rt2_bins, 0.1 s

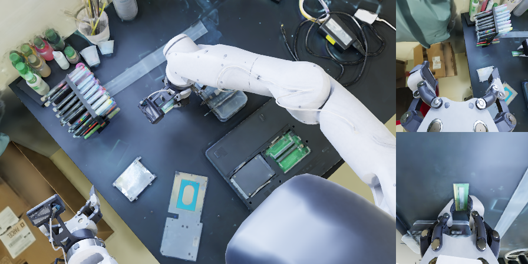R 532 -127 12, 1 24 -97, 100 -4 0, 27. L 457 241 217, 80 -12 -59, -14 -99 1, 121. Camera 221 56 1264, 15 -14 -98, -67 -74 0

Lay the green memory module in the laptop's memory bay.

0 127 127 135 128 128 128 228 128 128 128 128 128 128 0
